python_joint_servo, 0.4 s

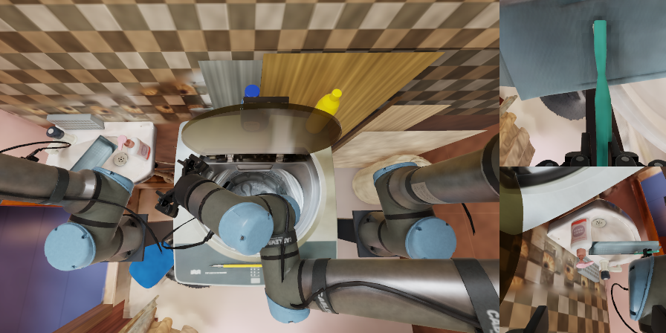R joints 8 -103 -115 -7 61 -153, 170 211 252, 38 67 -64, -86 51 2, 88. L joints -16 -109 -138 -39 99 24, 180 736 -66, -19 -22 -96, 74 -67 0, 16. Camera 72 9 761, 24 -1 -97, -2 -100 1
right.servo_j([0.138, -1.805, -2.002, -0.128, 1.058, -2.667])
right.gripper.move(0.088)
left.servo_j([-0.284, -1.906, -2.406, -0.683, 1.720, 0.426])
left.gripper.move(0.016)

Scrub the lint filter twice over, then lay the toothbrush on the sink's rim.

left.servo_j([-0.351, -1.910, -2.403, -0.688, 1.710, 0.400])
left.gripper.move(0.000)
